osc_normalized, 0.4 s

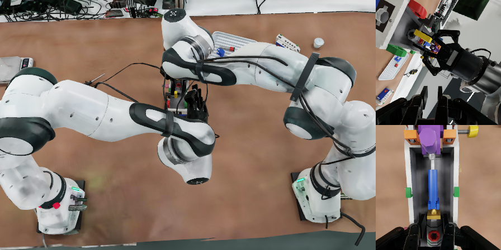R 390 25 238, -2 -1 -100, -8 -100 1, 35. L 288 -39 339, 99 -5 -13, 14 49 86, 22. Camera -271 20 1221, 43 -2 -90, -4 -100 0

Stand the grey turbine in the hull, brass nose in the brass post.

[0.004, -0.003, 0.229, -0.004, 0.002, 0.000, 0.19, 0.000, 0.000, 0.000, 0.000, 0.000, 0.000, 0.49]
